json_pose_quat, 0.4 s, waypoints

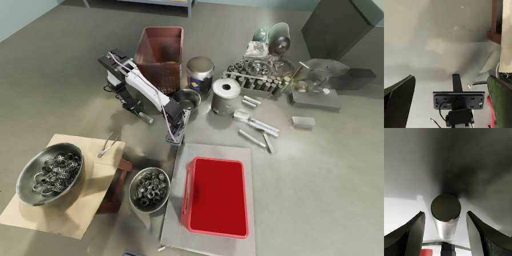R 336 -435 32, -18 10 -98, -36 -93 -2, 48. L 270 351 510, 46 -1 -89, 0 -100 1, 87. Camera -150 0 811, 11 -46 -88, -97 -24 0
{"right": {"position": [0.336, -0.435, 0.032], "rotation": [0.031, -0.978, 0.181, 0.100], "gripper": 0.048}, "left": {"position": [0.270, 0.351, 0.510], "rotation": [0.003, 0.971, 0.003, 0.238], "gripper": 0.087}}

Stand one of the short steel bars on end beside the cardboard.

{"right": {"position": [0.299, -0.422, 0.013], "rotation": [0.034, -0.967, 0.181, 0.174], "gripper": 0.049}}
